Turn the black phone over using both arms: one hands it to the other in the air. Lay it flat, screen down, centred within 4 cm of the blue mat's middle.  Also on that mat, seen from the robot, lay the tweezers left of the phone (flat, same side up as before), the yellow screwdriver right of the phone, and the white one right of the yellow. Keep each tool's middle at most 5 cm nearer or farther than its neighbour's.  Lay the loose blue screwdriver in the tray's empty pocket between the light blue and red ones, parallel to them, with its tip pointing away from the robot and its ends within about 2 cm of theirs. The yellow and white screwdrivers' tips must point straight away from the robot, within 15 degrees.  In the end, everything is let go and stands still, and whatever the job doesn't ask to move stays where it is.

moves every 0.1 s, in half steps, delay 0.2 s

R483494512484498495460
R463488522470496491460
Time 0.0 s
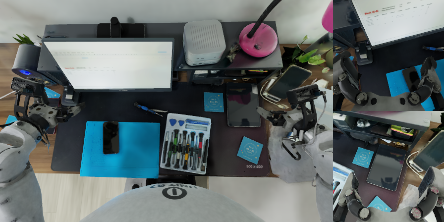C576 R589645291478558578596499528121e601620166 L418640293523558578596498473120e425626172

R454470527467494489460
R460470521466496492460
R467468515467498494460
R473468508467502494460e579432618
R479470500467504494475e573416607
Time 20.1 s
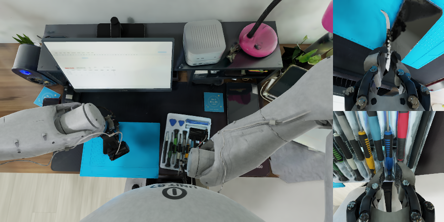C576 R527688239500600500599500484019e574569272 L443681269503600503411504455006e382574238

L443494472501536502495
R500482500 L445494471498536501495
R500466500 L445494471499534503495
R496458501 L455516476501528502495
R496460501 L469534482500520500495
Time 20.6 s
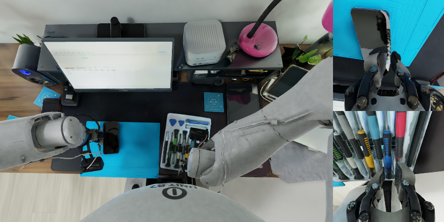C576 R528686238501600499599499484019e575568271 L429680261503600501401503487006e377564232

R496468501 L475534487498514501495
R484482503 L487524493498508501495
R473492502 L497516499
R470496503 L503512501
R475498501 L503508503
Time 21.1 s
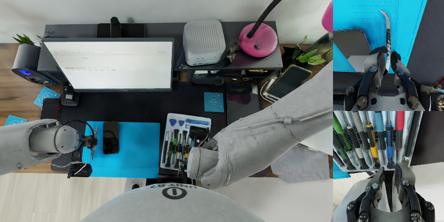C576 R526679239501600499599499483019e576562271 L422687257503600499400503501006e377563230

R481498500 L502506506
R485498498 L502506506e507496517
R485498498 L502506506e507496517
R485498500e496512501 L499504504
R485498500e498512501 L502504506
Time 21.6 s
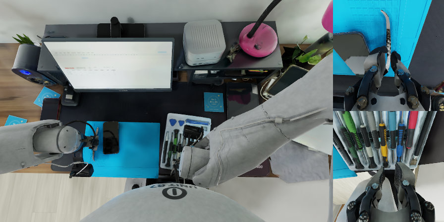C576 R521678239501600500599499484019e572563272 L423689257503600499400503501006e378564232

R487500498 L503504503
R491500499 L503502503
R495500497 L501500504
L501500504
L502500506
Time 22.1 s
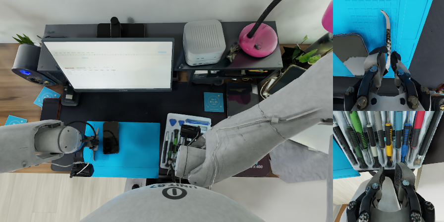C576 R519678240500600500599500484019e572564272 L423690257502600499400502501006e378564234

L501500504
hold
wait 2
R500522500 L501500502500500500514
R500544500 L501500502500500500512
R503554495 L500500500500500500509
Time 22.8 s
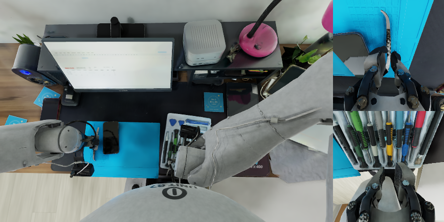C576 R518678240500600500599500484019e571565272 L423690258503600500400503501007e378564234

R503550495
R503530497
R503512497 L501484497
L499474498
L499474503
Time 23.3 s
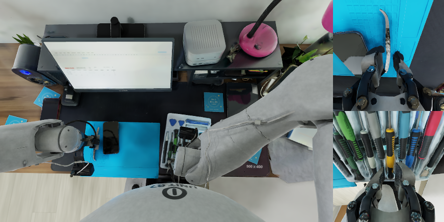C576 R519688240500600500599500484019e569572272 L423689258503600500400503501016e378564234

L499478503
L500480500
L500484500
L500486500e500486500
L498488501e501486502
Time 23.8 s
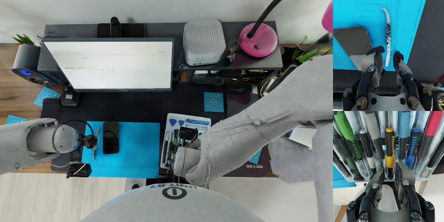C576 R519688239500600500599500484019e569572272 L423684258503600500400503501016e376562230

L499488503
L501486502
L500490500
hold
hold
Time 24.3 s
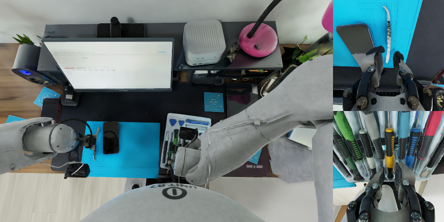C576 R519688239500600500599500484019e569572272 L423681258503600500400503501016e376559229

hold
hold
R500500500500498500481
R500500500500498500481
R501500502502500499490
R501500502502500499491
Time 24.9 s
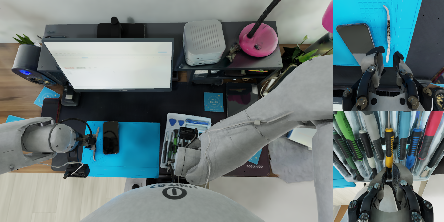C576 R519688239500600500599500484010e569572272 L423681258503600500400503501016e376559228

R499500498500500500491
hold
hold
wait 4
R500482500 L500500500500500500540
R500466500 L500500500500500500540
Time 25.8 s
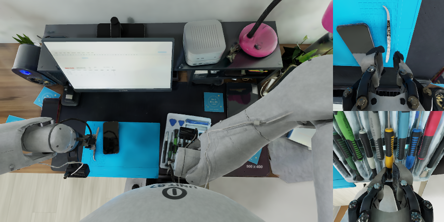C576 R519688239500600500599500484010e569572272 L423681258503600500400503501016e376559228

R498454507 L500500500500500500540
R498452507 L500500500500500500532
R469468514501496502491 L500500500500500500520
R441486519500494500491 L500500500500500500509
R435496520500494500491 Le506492511
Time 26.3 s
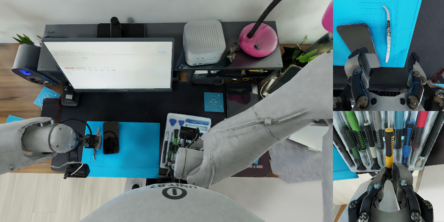C576 R518680239501600499599499485010e569567272 L423681258503600500400503501075e376559228

R432498517499494503491 Le506490513
R428498518499494503491
R434498517
R433498515498494501491
R430498516498492501491e439496492
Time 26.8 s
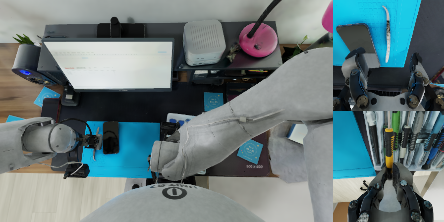C576 R502679243500600498600499490010e559567272 L423681258503600500400503501080e377558230

R432498517e442492489
R436498522500494500491
R431498522500494500491
R433496519501496502491
R451512509498496501491
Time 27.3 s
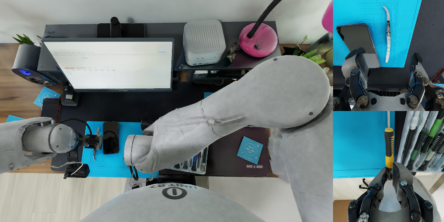C576 R486679246501600496600499496010e546568270 L423681258503600500400503501080e377558230

R463524509
R475526506500498500491e469514487
R478522505e471506488 Le505494509
R483518507 Le505494509
R492510507
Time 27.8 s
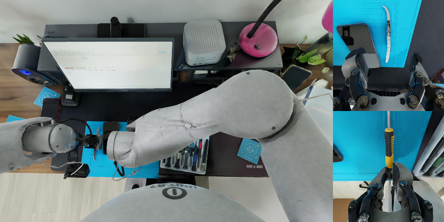C576 R476682248500600495600500499010e538572267 L423681258503600500400503501080e377558230

R499510503
R501512502
R501514502
R501512502
R501512502
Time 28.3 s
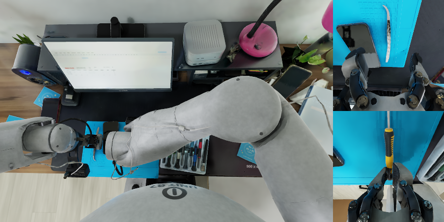C576 R474686249500600496600500499010e535574266 L423681258503600500400503501080e377557231

R500512500
R501510502
R501504502
hold
hold
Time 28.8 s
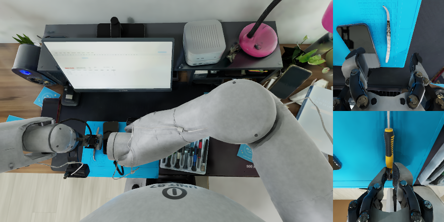C576 R474688249500600496600500499010e535576265 L423681258503600500400503501080e377557231

hold
R499500503500498500514
R499500503500498500509
R501500502500500500506
hold
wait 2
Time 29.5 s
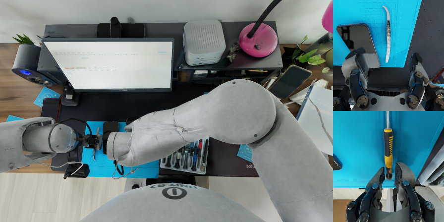C576 R474688249500600496600500500019e535576265 L423681258503600500400503501080e377557231

R501484502
R500466500
R496454501
R498450501
R529468497502504499500
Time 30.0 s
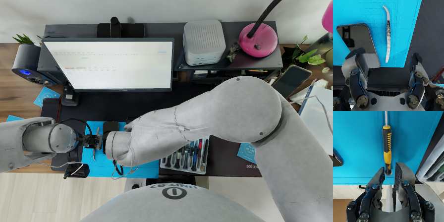C576 R474684249501600496600499500019e536573266 L423681258503600500400503501080e377557231

R556486491502506499500
R557496488502506499500
R559496488502506499500
R567496485502508499500
R561498487502506499500
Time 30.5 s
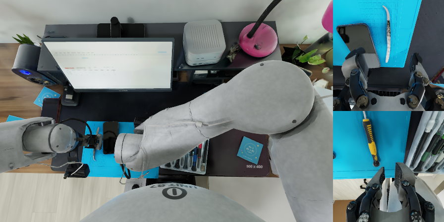C576 R483679247500600497600500495019e543567269 L423681258503600500400503501080e377557231

R561496487502506499500 L527496498501496502500
R561496487502508499500 L547492498501492504500
R557496488502506499500 L555492495501494502500
R531498492 L532496496
R525498494500502500500 L526496496498498501500
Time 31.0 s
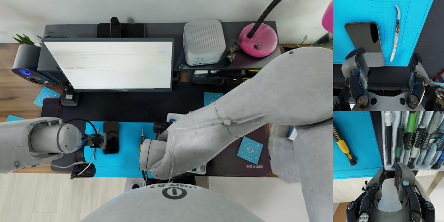C576 R499678243500600499599500489019e552563271 L428680258501600500400501497080e379558235

R528498495500504500500 L527496498499496503500
R530498497 L529496499500496500500e517498528
R522498497502502499500 L522498497e516494524
R518498498 L514496498
R515500495500502500500 L512496498501498502500
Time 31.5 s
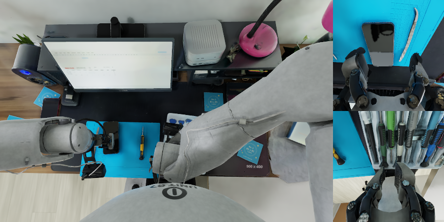C576 R506678242500600499599499486019e557562272 L435679257500600500400500493080e382559240

R512500498 L513498500
R510500499 L514500498e515494520
R511498501502502499500 L511498496e518490524
R512498498 L508496500499500503500
R508500498e513504500 L506498500
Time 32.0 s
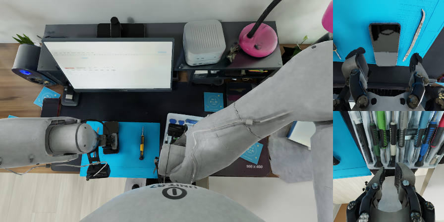C576 R509678241501600500599499485019e560561272 L438678257500600500400500492080e384559243

Re511506501 L504500501
hold
hold
hold
R500512500 L501520502
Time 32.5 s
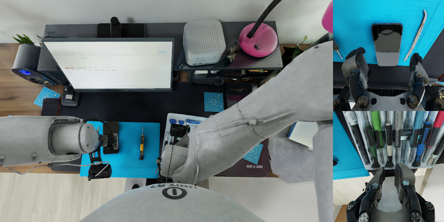C576 R511678241501600500599499484019e561562272 L439678257499600500400499492080e386558246

R500524500 L501536502501500497500
R504530499498500501500 L502538499
R502524499 L499532498500502500500e521508527
R502514499 L502518499e522498524
R502514499 L496514499
R502516499 L498514501
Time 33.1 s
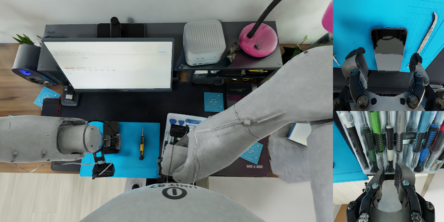C576 R510682241500600500599500485019e561566272 L440685257500600500400500492080e389562249

R502516499 L497516499
R499514498 L500514500
R499514498 L500512500e516500516
R502514499 L502512499e518498517
R502514499 L498512501
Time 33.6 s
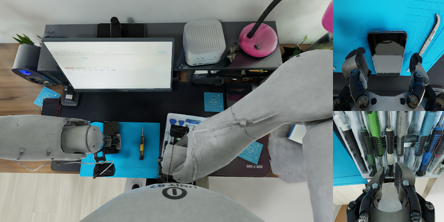C576 R510686241500600500599500485019e560568272 L440688257500600500400500492080e391563252

R502510499 L498508501
R499506498 L499504498
hold
hold
hold
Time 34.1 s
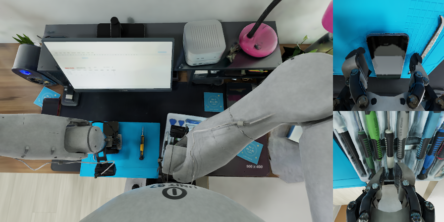C576 R511688241500600500599500485019e559570272 L440690257500600500400500492080e393563254

hold
R502500499500500500481 L500500500500500500460
R500500500500500500481 L500500500500500500460
R500500500500500500491 L500500500500500500460
R500500500500500500491 L500500500500500500460
R500500500500500500491 L500500500500500500460
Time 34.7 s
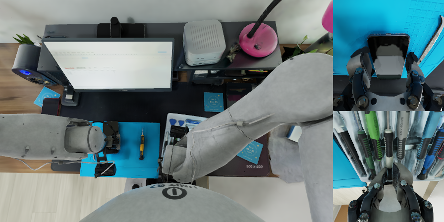C576 R511688241500600500599500485010e559570272 L440690257500600500400500492065e393563254

L500500500500500500460
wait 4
R500484500 L500488500
R500466500 L500476500
R499454503 L500466500
R499450504 L500466500
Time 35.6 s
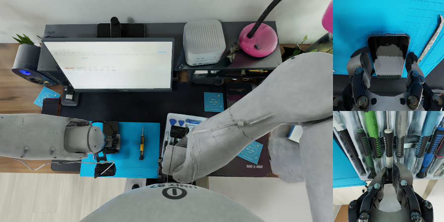C576 R511686240501600499599499485010e559569272 L440689257500600500400500492065e393562254

R471468513501494502491 L500470500
R440486521499490503491 L500474500e504470501
R426496523499492503491 L500476500e508470504
R425496521498492501491 L499476504
R425496521496490501491 L501476502
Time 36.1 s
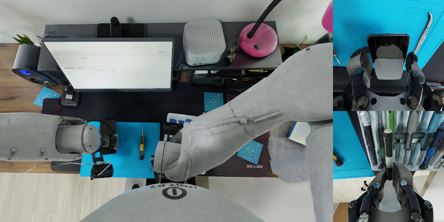C576 R504679243500600498599500489010e557564272 L440682257500600500400500492065e391556252

R427496521497490503491 L500478500
R456498514 L500486500
R467512508 L500494500e511484509
R468524506498496501491e466516492 Le514486512
R470526505e463516491
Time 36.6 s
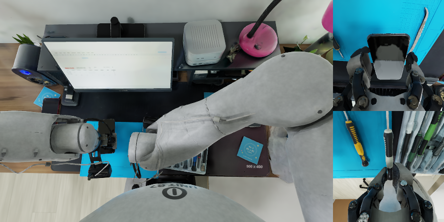C576 R489679248499600496600500496010e548566270 L440677257500600500400500492065e391552251

R477522507499496498491
R481518506
R486510502
R496510501 Le511490509
R500512500 Le514490510
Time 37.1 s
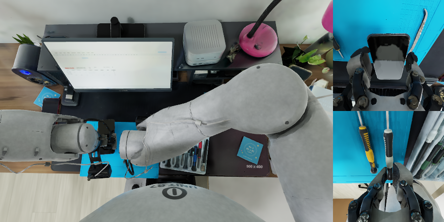C576 R483684249500600495600500498010e542570269 L440677257500600500400500492065e393550252

R501514497
R499512498
R499512498
R499512498
R499510498
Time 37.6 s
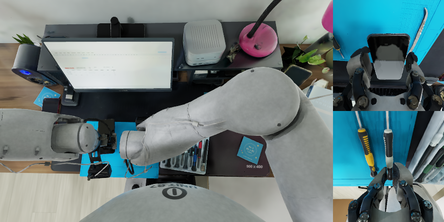C576 R483687249500600495600500499010e541572268 L440677257500600500400500492065e394549253

R500506500
Le508494506
Le508494506
hold
hold
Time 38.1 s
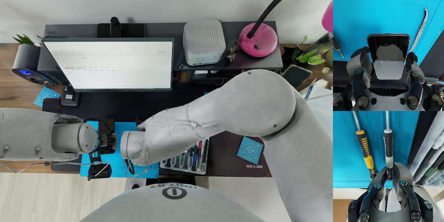C576 R483688249500600495600500499010e540573268 L440677257500600500400500492065e395549254

hold
R499500498500500500514
R499500498500500500510
R500500500500500500507
hold
hold
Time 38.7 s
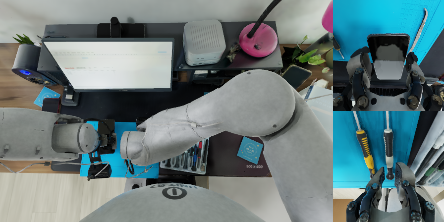C576 R483688249500600495600500499019e540573268 L440677257500600500400500492065e395549254

hold
R500482500
R500466500
R499454503
R499450504
R499468504
R499488503
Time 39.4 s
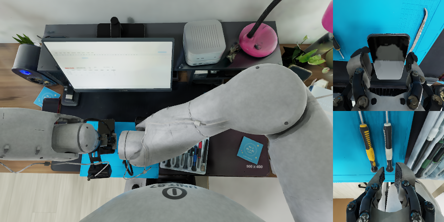C576 R483682248500600495600500498019e541569269 L440677257500600500400500492065e395549254

hold
hold
hold
R495492506509490510540 L506492500491492490490
R492488509519482519540 L510484499481482481490
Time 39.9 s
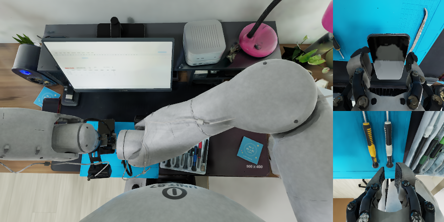C576 R483679249500600495600500499019e543566269 L440677257500600500400500492065e395548254

R494486506522478523540 L507480508481478479490
R497488505523478520537 L507482508481478479490
R499488504523478520525 L509482508481478479490
R497488505521478521511 L508480506481478479490
R500490506521478521500e534512508 L508480506481478479490
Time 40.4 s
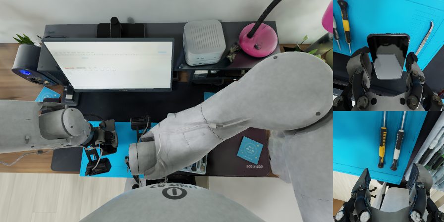C576 R480676251482598512597516516081e546564270 L443673256518597485404514476065e391546249

R498490507523478520500e537518509 L508482506479478479490
R498492501519480521500 L510482505479478479490
R497490499519480521500 L510482505480478477490
R501492504523480520500 L509482503480478477490
R497490505523478520500 L509482503478478477490
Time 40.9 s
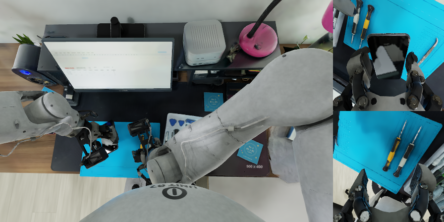C576 R478673253461589524588528538087e552565271 L446668257538589474413524457065e387547244

R499492504521478519500e518512503 L511482503478480477490
R500490506523480520500e520516504 L509482503481480479490
R501494504521480521500 L509482501481478479490
R499494503521478521500 L511482501478478477490
R497494505521480521500 L511484501478478477490
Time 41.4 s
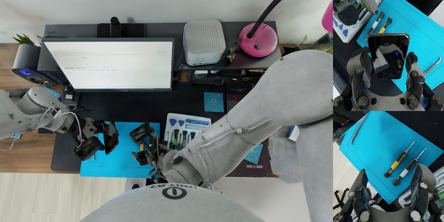C576 R476669255437571532570534562087e555566272 L449663258563571468431531435065e384552242

R497494505521480521500 L509484501478480477490
R497494505522478518500 L508482500478480477490
R498494507522478518500e511522501 L509482501478478477490e490530488
R497492505523480520500e513528502 L511482501478478477490e490530488
R499494509521482521500 L511482501478480477490
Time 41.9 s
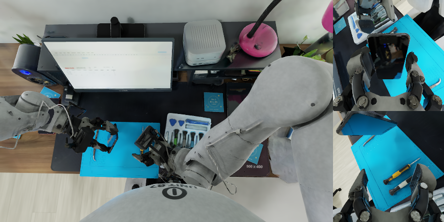C576 R474666256418550530549531581087e554568272 L453657258581550470452529417064e383558241

R497494505521480521500 L510482499478480477490
R496494508523478520500 L510482499478480477490
R495494506523478520500 L510482499478480477490
R496494508523480520500e510532499 L508482500478478477490
R495494506523480520500e518536498 L508482500478478477490
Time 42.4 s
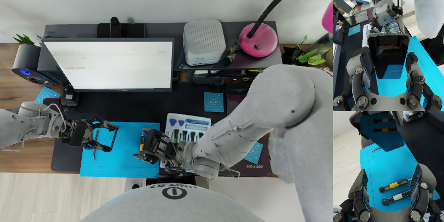C576 R472662258406526521526521594087e555574271 L456652259594526479474519405064e381564240

R497492509522480523500 L510482499478480477490
R496492508522478523500 L510480499478480477490
R496494508523480520500 L510480499478480477490e491530480
R497498503514488512500e516524497 L506488498487488485490e492520482
R498504501505496503500e519514500 L501496497496496493490
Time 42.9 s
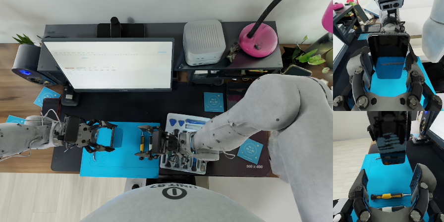C576 R470659259400504504505504600087e556581271 L458647260600505495495504400064e381570238

hold
hold
hold
hold
hold
hold
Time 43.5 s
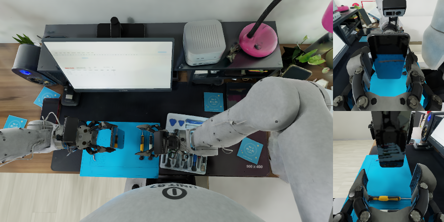C576 R470659259400500501501500600087e557583270 L459646259600500498498500400064e380572236

hold
R480498504
R463498508
R458494505499500503500
R465496503e505516496
R477498501e512514498
R484498503
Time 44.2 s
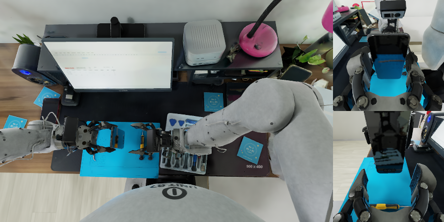C576 R464659261400500501501499600087e555584270 L459646259600500498498500400064e380572236

R483500499
R482500497
R485498498
R487500498
R487500498
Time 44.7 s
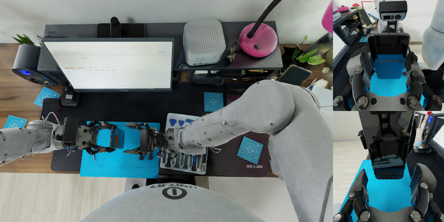C576 R460659261400500502502500600087e556586269 L459646259600500498498500400064e380572236

R487500498
R491498499e508506500
R495498497e510506499
hold
hold
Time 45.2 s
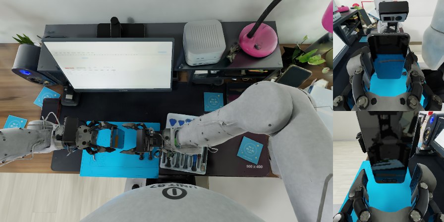C576 R457659261400500501501500600087e555587269 L459646259600500498498500400064e380572236

hold
hold
R499500498500500500460
R499500498500500500460
R500500500500500500460
R500500500500502500460
